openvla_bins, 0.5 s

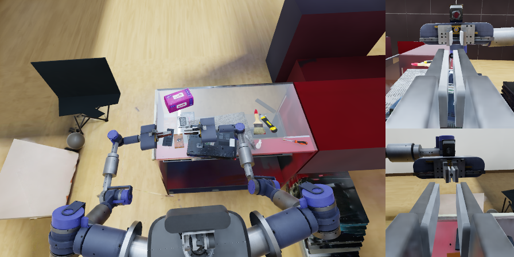R -37 18 1347, -100 8 3, -5 -83 55, 12. L -137 28 1360, 98 -17 -9, 10 84 -54, 3. Camera 1342, -2 -53 -85

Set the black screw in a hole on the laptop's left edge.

100 129 134 134 118 126 37 139 126 126 131 137 125 3
